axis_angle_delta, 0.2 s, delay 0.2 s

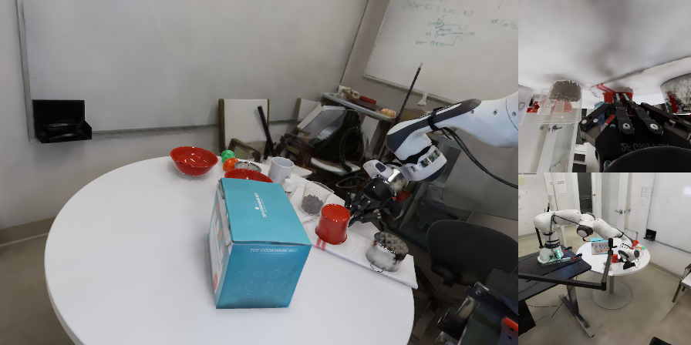R 534 -298 42, 14 75 -65, -98 19 0, 11. Camera 247 504 504, 57 -70 -42, -69 -69 22

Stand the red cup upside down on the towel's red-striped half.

position: -0.9 -0.2 -1.4; rotation: -0.99 0.13 0.10 4.5; gripper: 3.4
